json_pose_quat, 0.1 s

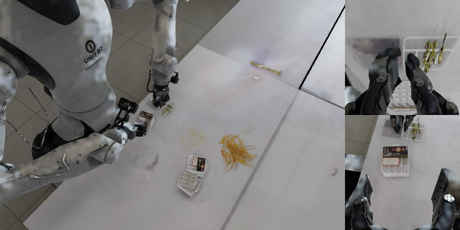R 215 53 126, -14 85 -50, 99 17 0, 90. L 180 238 14, 0 -14 -99, 100 0 0, 7. Camera 650 -337 979, -33 47 -82, 82 57 0
{"right": {"position": [0.215, 0.053, 0.126], "rotation": [0.381, -0.560, -0.662, -0.322], "gripper": 0.090}, "left": {"position": [0.180, 0.238, 0.014], "rotation": [0.049, 0.705, 0.705, -0.047], "gripper": 0.007}}

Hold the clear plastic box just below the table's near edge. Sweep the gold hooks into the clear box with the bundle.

{"right": {"rotation": [0.382, -0.560, -0.661, -0.322], "gripper": 0.092}, "left": {"position": [0.180, 0.239, 0.014], "rotation": [0.049, 0.705, 0.706, -0.048], "gripper": 0.020}}
